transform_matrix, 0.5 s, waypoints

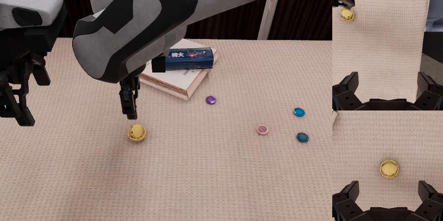R 466 112 132, 0 -1 -100, -100 0 0, 85. L 323 244 293, -4 -1 -100, -100 0 4, 85. Camera -23 16 672, 65 3 -76, 2 -100 -3
right matrix: 0.001 -1.000 0.005 0.466 -1.000 -0.001 -0.006 0.112 0.006 -0.005 -1.000 0.132; gripper: 0.085
left matrix: 0.000 -0.999 -0.035 0.323 -1.000 0.001 -0.013 0.244 0.013 0.035 -0.999 0.293; gripper: 0.085

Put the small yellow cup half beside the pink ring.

right matrix: 0.005 -1.000 -0.006 0.463 -1.000 -0.005 -0.001 0.112 0.001 0.006 -1.000 0.133
left matrix: 0.000 -0.999 -0.036 0.323 -1.000 0.000 -0.013 0.244 0.013 0.036 -0.999 0.293
